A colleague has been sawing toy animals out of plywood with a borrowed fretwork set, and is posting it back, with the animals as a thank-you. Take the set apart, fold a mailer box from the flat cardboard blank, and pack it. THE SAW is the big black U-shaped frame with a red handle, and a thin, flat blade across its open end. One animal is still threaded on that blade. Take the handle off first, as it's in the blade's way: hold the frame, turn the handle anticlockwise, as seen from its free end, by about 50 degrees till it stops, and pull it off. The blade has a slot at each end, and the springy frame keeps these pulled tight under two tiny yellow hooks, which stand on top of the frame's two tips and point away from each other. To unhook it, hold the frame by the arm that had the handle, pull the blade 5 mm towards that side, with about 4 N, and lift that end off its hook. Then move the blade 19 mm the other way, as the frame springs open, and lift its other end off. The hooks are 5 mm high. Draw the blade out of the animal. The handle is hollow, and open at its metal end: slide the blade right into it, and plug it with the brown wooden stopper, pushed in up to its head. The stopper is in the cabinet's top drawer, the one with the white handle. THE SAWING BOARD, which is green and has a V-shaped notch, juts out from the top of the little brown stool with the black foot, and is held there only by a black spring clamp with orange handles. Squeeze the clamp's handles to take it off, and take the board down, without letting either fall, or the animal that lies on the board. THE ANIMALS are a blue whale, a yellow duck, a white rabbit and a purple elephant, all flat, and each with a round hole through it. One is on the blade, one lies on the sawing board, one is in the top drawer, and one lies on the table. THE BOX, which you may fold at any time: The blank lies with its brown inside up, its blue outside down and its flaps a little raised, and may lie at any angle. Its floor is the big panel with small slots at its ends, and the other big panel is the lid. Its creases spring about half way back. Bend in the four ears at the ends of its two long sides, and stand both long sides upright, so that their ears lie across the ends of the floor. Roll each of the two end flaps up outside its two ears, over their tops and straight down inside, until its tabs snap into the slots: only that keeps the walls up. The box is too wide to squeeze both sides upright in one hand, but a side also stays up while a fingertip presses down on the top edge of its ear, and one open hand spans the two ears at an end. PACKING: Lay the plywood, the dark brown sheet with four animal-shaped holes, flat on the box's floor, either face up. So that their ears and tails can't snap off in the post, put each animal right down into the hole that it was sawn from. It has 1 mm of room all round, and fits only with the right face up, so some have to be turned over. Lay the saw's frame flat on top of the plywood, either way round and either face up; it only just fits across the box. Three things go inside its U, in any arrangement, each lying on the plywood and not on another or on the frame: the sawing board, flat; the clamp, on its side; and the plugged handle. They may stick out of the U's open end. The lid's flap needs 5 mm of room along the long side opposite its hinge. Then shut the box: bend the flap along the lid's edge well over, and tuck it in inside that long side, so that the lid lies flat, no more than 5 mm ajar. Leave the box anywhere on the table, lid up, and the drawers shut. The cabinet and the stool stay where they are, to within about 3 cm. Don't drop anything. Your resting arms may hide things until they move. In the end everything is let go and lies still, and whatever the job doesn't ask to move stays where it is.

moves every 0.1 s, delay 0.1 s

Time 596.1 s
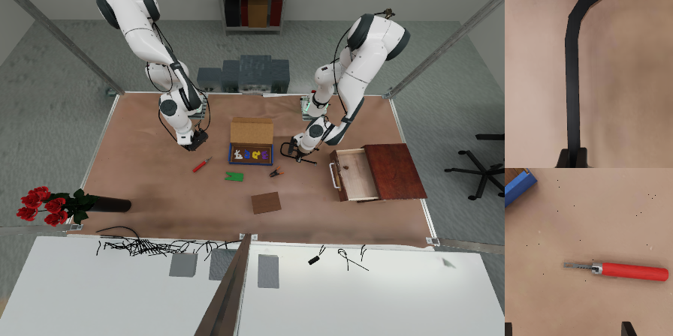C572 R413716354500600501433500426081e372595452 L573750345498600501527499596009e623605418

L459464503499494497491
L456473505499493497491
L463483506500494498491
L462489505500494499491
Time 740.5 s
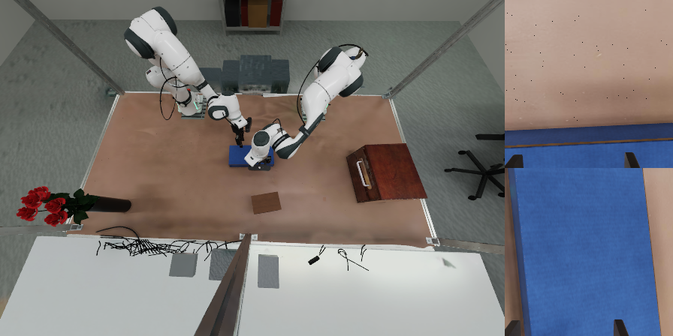C572 R475741368514591462489463408071e390605433 L509732329500600501400500502086e597626400

R450464512501498503500 L561490520
R451465512501497503500 L558489523
R450464511500497503500 L558489526
R449465511500497503500 L558489527501502502500
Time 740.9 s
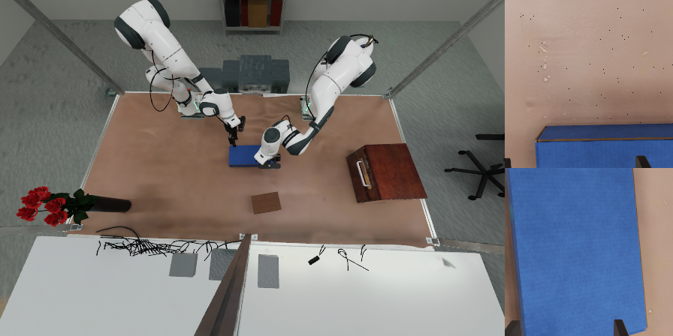C572 R464734367512593464490465407071e383600440 L524730331502600499400502501087e604618406

R450466512500498503500 L556490526501502502500
R449467511500498503500 L557490526
R448467510499498503500 L556490526
R449469510499498503500 L553491525
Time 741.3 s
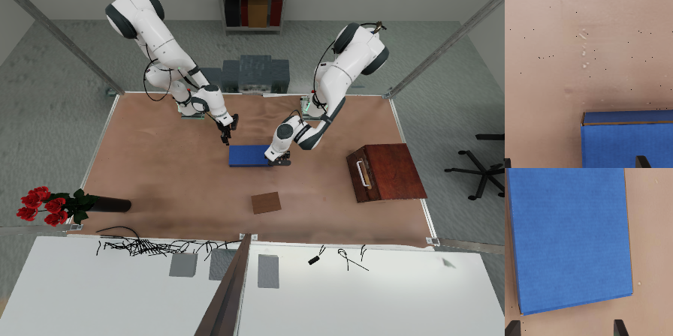C572 R455728366510593466491467406071e378597448 L536729335502600500400502502087e610611412

R459474511499498503500 L541492521
R471481514 L536493520
R482487516 L531493518499501503500
R489491516 L528494517499501503500
